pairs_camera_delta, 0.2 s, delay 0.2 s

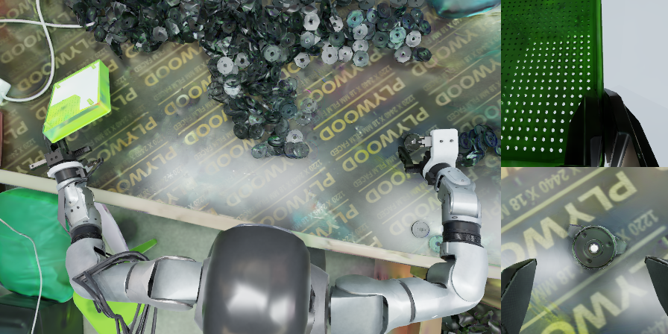R 404 -45 787, 2 -53 85, 100 -2 -4, 80. L -446 -84 733, -43 -89 16, -90 42 -6, 3. Camera 851, -5 -10 -99

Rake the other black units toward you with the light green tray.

R: rotation rx=+0.1 ry=-0.1 rz=-0.1 grip=+1 | L: position x=+9 y=+28 z=+9 rotation rx=-1.0 ry=-0.5 rz=+2.2 grip=-3
